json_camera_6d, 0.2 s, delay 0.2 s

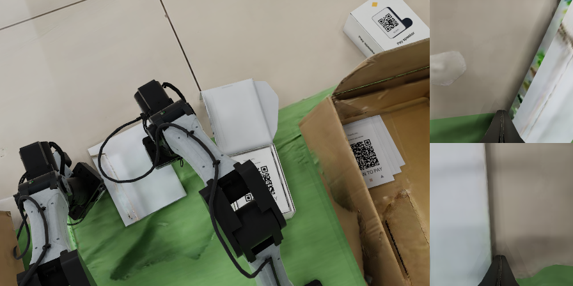R -99 23 1301, -13 26 96, 89 -39 23, 0. L -242 94 1279, 35 -2 94, 55 -80 -23, 0. Camera 1262, 0 -30 -95
{"right": {"position": [-0.099, 0.023, 1.301], "rotation": [-0.436, -0.881, 0.185, 0.891, -0.394, 0.226], "gripper": 0.000}, "left": {"position": [-0.242, 0.094, 1.279], "rotation": [-0.754, -0.599, 0.270, 0.555, -0.801, -0.227], "gripper": 0.000}}

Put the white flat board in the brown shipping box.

{"right": {"position": [-0.121, 0.035, 1.287], "rotation": [-0.391, -0.897, 0.208, 0.846, -0.261, 0.464], "gripper": 0.000}, "left": {"position": [-0.225, 0.091, 1.273], "rotation": [-0.734, -0.612, 0.297, 0.564, -0.791, -0.235], "gripper": 0.000}}
